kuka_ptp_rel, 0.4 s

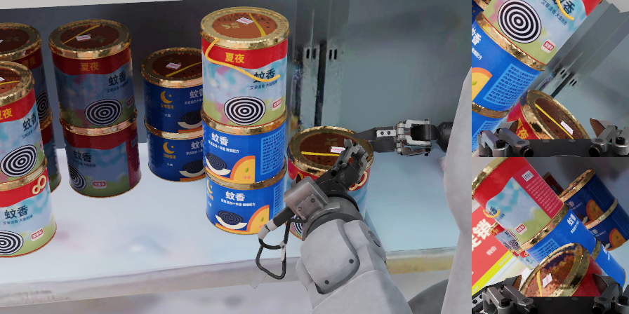R joints -106 66 43 118 59 -12 -27, 365 -213 177, 87 47 -15, 26 -70 -66, 89. L joints 65 -64 12 -111 -55 11 1, 384 -133 178, 58 -80 -16, -54 -52 66, 89. Camera -104 727 819, 51 -67 -55, -80 -60 0

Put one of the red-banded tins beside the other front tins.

R: PTP_REL {A1 -0.07, A2 0.13, A3 -0.64, A4 0.65, A5 -0.27, A6 -0.19, A7 0.46}
R: GRIP(84.9)
L: PTP_REL {A1 0.39, A2 0.58, A3 -0.14, A4 -0.33, A5 -0.34, A6 -0.20, A7 0.70}
L: GRIP(84.7)
